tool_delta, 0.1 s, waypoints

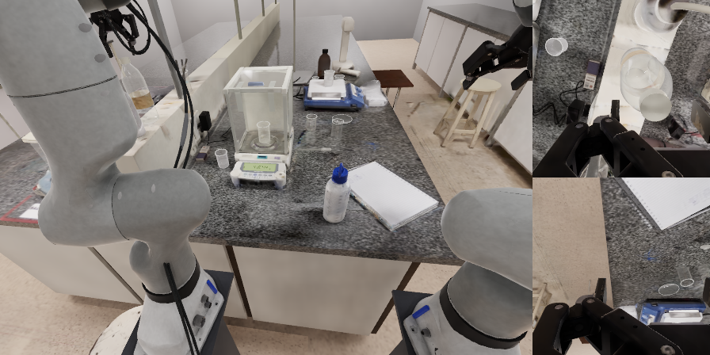R 460 225 523, 6 87 48, -98 -3 18, 88. L -458 164 821, -1 100 0, -99 -1 -11, 67. Camera 629, -5 65 76, 100 7 0

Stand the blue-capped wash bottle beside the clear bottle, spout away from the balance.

L530450469500500501499
